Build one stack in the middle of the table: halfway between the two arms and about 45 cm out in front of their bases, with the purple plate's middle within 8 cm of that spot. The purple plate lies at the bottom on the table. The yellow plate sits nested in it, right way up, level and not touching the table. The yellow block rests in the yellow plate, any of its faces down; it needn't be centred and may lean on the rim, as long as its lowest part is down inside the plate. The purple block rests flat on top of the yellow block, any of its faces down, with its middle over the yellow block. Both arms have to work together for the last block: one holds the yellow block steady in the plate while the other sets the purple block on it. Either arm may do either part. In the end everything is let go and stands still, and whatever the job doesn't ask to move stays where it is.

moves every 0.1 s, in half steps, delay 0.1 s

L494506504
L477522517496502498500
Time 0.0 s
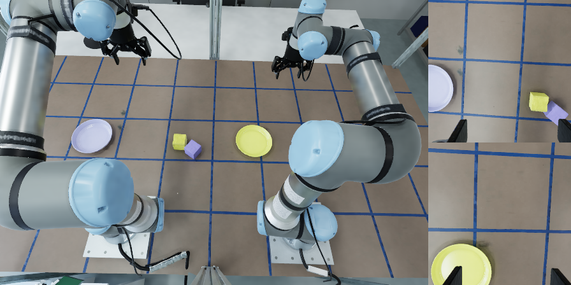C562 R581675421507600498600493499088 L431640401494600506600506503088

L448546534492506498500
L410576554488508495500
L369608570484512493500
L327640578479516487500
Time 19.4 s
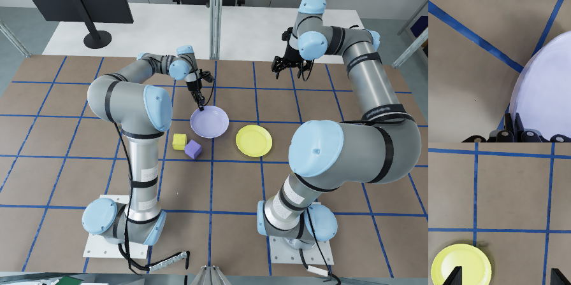C562 R581675421507600498600493499088 L489736424523588459543453423005

L508504496
L504504498
L502504498
hold
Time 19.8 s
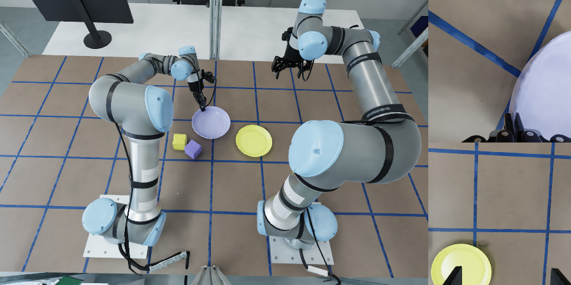C562 R581675421507600498600493499088 L491737424522588459543453423005

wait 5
L498510500
L500518500
L500528500
L500536500
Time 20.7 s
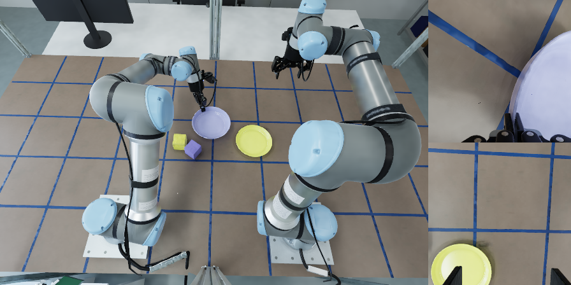C562 R581675421507600498600493499088 L491738424522588459543453423005

L500538500
L500538500
L500534500
L500530498
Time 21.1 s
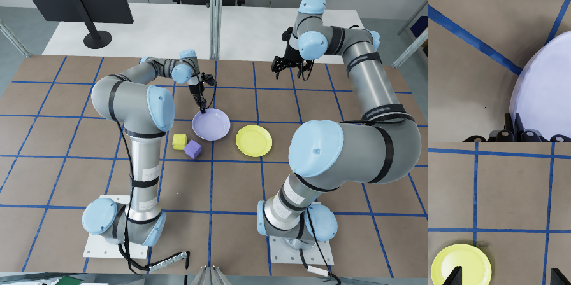C562 R581675421507600498600493499088 L491742424522588459543453423005

L498522498
L498514498
L498508500500500500526
L498504500500500500526
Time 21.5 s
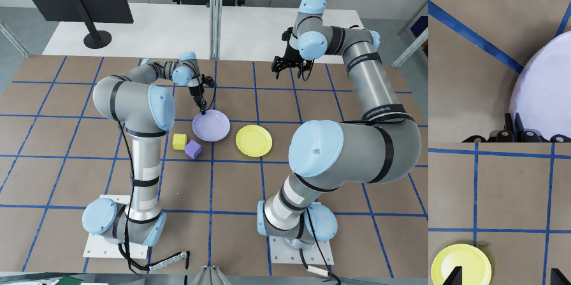C562 R581675421507600498600493499088 L491744424522588459543453423005

L498502500500500500526
L498502500500500500526
L498500500500500500512
L498498500
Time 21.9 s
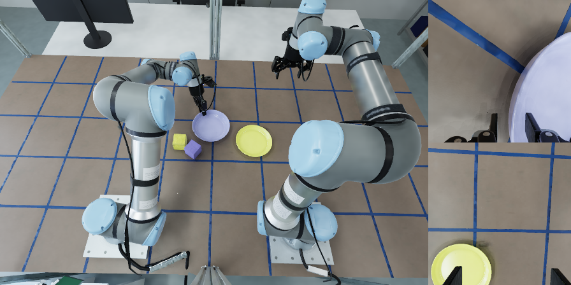C562 R581675421507600498600493499088 L491744424522588459543453423031

L496484506
L495472512
L491452516
L489436523
L491414522500500500540
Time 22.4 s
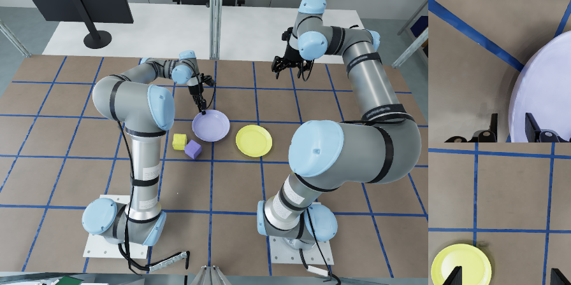C562 R581675421507600498600493499088 L490742425522588458543453423031

L491396520500500500540
L493396518500500500540
L495402514500500498540
L496426510502500498540
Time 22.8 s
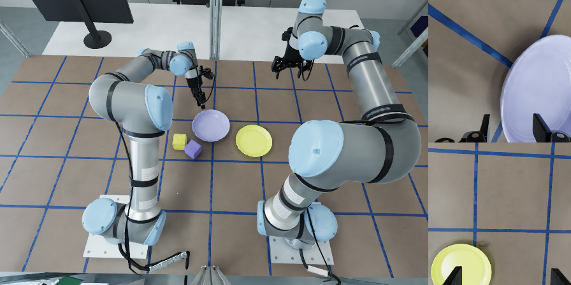C562 R581675421507600498600493499088 L489732427522588458543452423053

L498450506502500498527
L500470504502500500517
L500482504500500500517
L500488502
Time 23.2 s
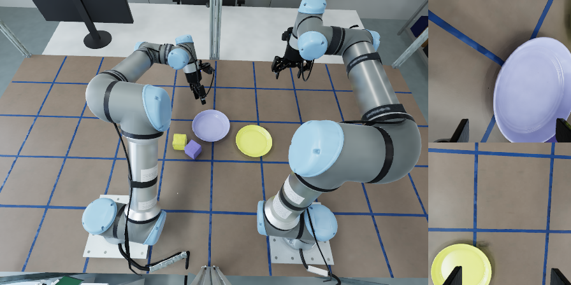C562 R581675421507600498600493499088 L488726428523588458542452423086

L500492502
L500496502
L500498500
hold
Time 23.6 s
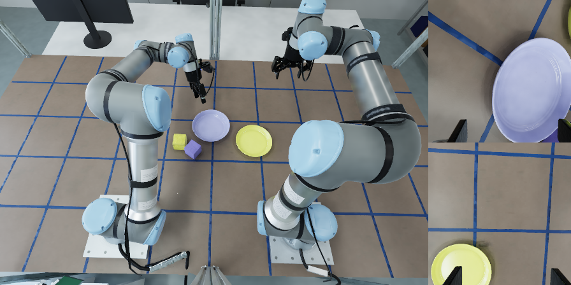C562 R581675421507600498600493499088 L488724428523588458542452423088

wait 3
L498504498
L486504493500502494500
L469506485499504488500
L451506476501508480500
L430508467501512470500
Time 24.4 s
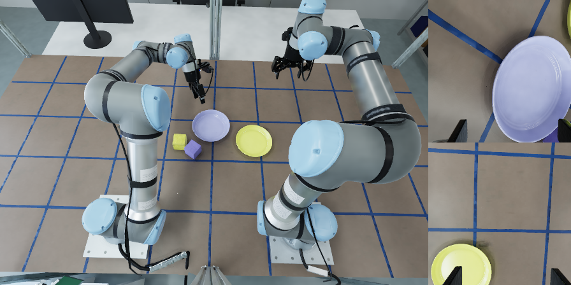C562 R581675421507600498600493499088 L487725427524587458541451423088

L414510454504514462500
L401510442506516454500
L393510429510518448500
L390510417515518443500
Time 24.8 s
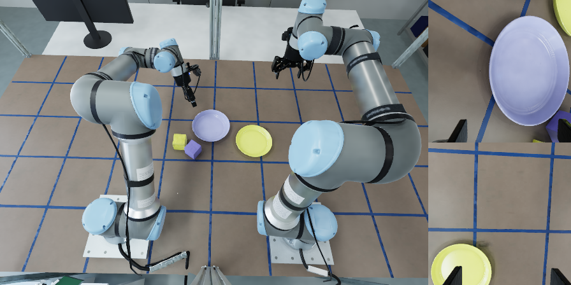C562 R581675421507600498600493499088 L477726422534584457529447420088

L390510405521516439500
L395510397527516437500
L403510388535512436500
L413508384541510436500
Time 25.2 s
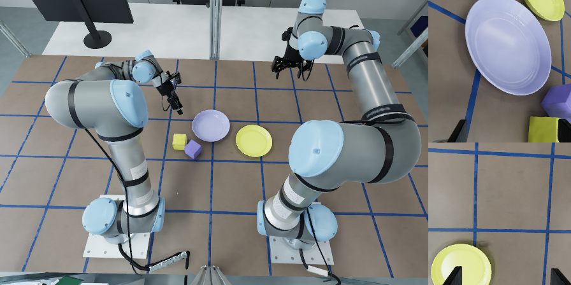C562 R581675421507600498600493499088 L464727412551576460510448415088

L425506383545508438500
L437506385549506442500
L451504388552502448500
L463504396554500454500
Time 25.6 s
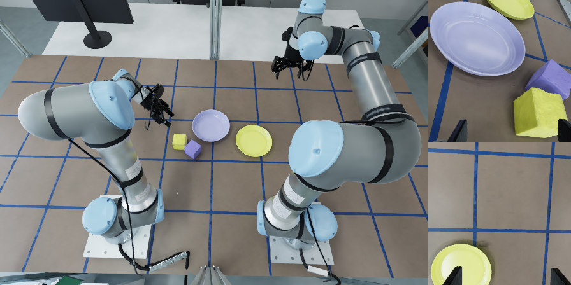C562 R581675421507600498600493499088 L454728398568567470495463407088

L474504405552498460500
L482504417549496466500
L491502430543496472500
L496502446535496478500
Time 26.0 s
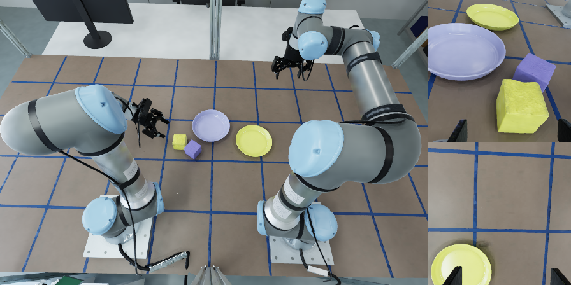C562 R581675421507600498600493499088 L450728386580558484491485402088

L498500462527496485500
L499500476518496491500
L499500486510498496500
L500500494506498498500
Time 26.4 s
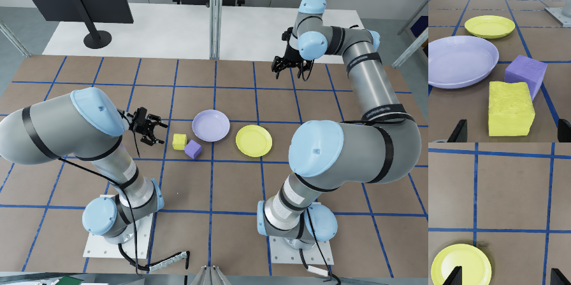C562 R581675421507600498600493499088 L450729380584554492492498400088

hold
hold
hold
hold
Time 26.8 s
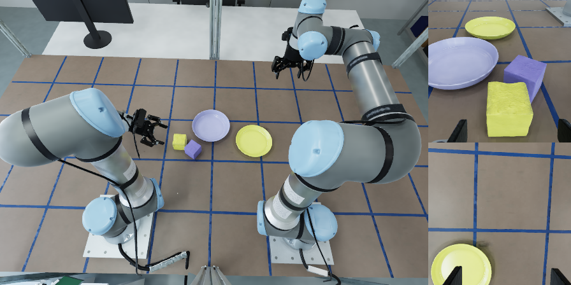C562 R581675421507600498600493499088 L450729380584553494493500400088

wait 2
R502512496498498502500
R509542486492494510500
R519586469485488521500
R528634447476482535500
R533676422472476549500
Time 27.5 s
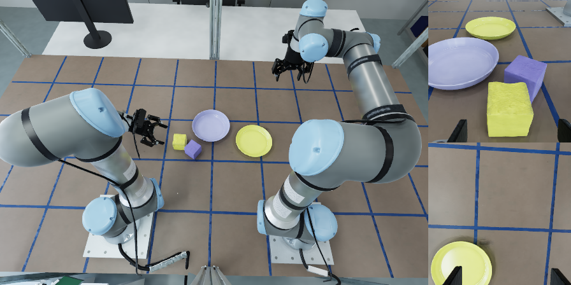C562 R582679420504600495600496501088 L450729380584553494493500400088

R532704400471474565500
R525714383475474577500
R512710371484478585500
R500692370492482588500
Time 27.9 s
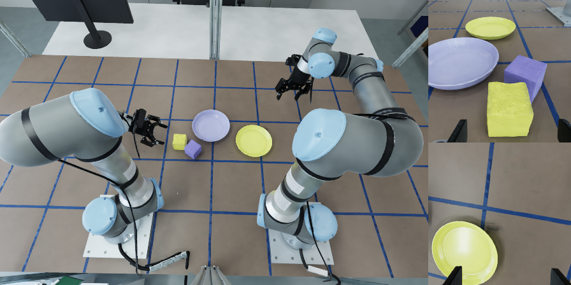C562 R586702409481597483597521511088 L450729380584553494493500400088

R488666376502490588500
R481634391510496580500
R478602411513500567500
R481570435512504549500
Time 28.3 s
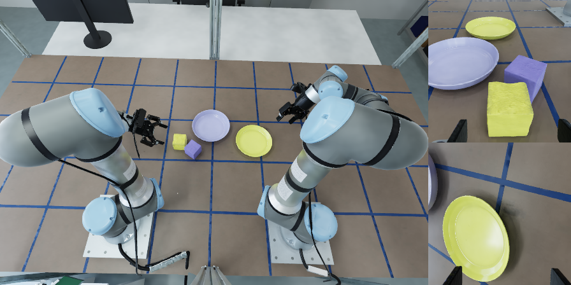C562 R586723394449584479583554516088 L449729380584553494493500400088

R486542459510504534500
R493524476507502520500
R495512488504502510500
R498506494
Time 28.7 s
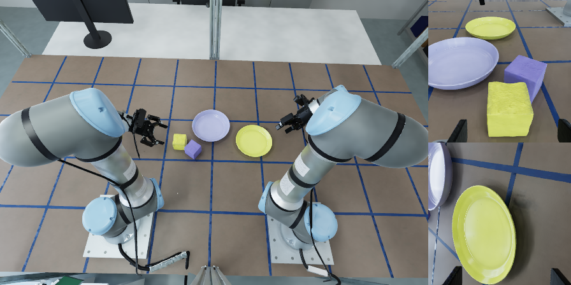C562 R584729388436575483573566517088 L450729380584553494493500400088

R500504496
hold
hold
hold
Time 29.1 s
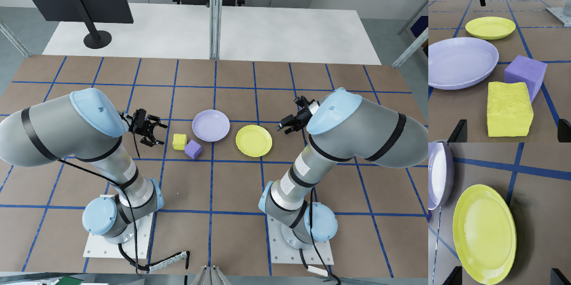C562 R584730387435574484572567518088 L450729380584553494493500400088

hold
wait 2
R496508502500500500460
R492518504500500500460
R488528505500500500460
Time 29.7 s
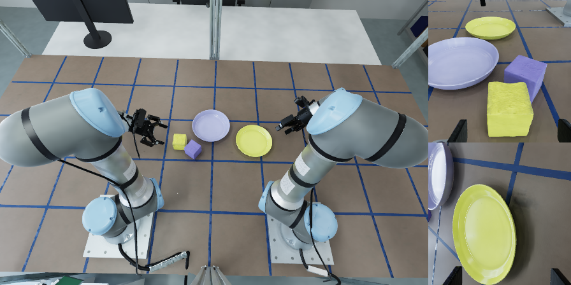C562 R584730387435574484572567518088 L450729380584553494493500400088

R484536505
R482540505498500500460
R482542505498500500465
R480542505498500500479
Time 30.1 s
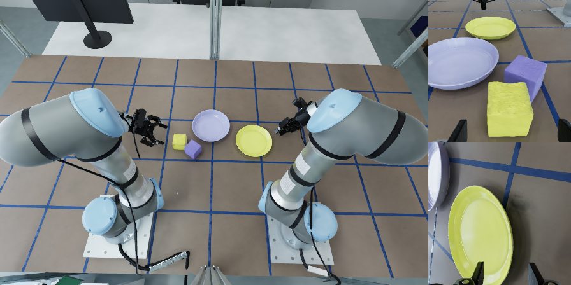C562 R583733388435574484572567518048 L450729380584553494493500400088

R480544503498500500480
R478542503500500500487
R478542501
R474538497
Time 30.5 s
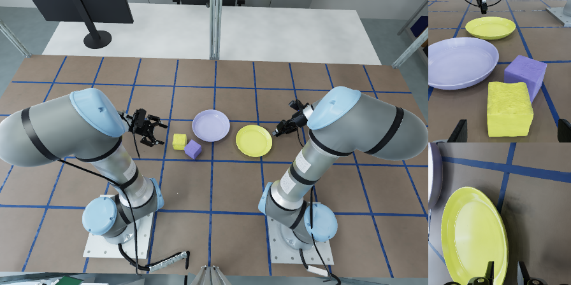C562 R580738389435574484572567518028 L450729380584553494493500400088

R472536495
R472532493498500502493
R472530493498500502493
R476524495498500502487
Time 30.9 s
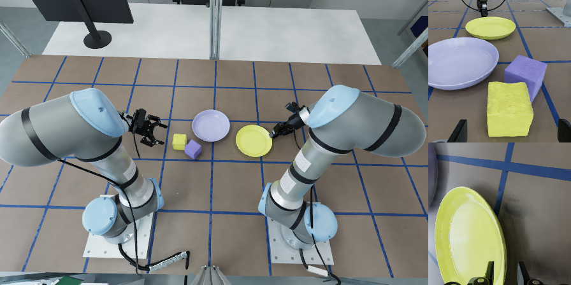C562 R578742388435574485572567518028 L450729380584553494493500400088

R480520495498500500487
R486514497500498500478
R490510496500498500480
R494506498500500500484
